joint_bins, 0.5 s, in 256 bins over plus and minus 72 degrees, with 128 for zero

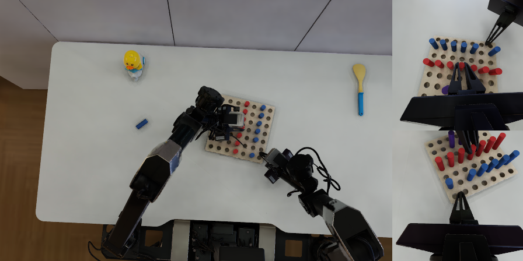R joints 30 105 -28 -36 19 -16, 294 -99 27, 47 62 -62, 81 -59 2, 0. L joints -30 133 -95 17 -45 45, 378 -21 45, 0 -80 -60, -100 0 0, 13. Camera 177 103 1302, 14 1 -99, 7 -100 0

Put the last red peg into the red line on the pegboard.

128 128 128 128 128 128 0 128 127 128 128 128 128 45
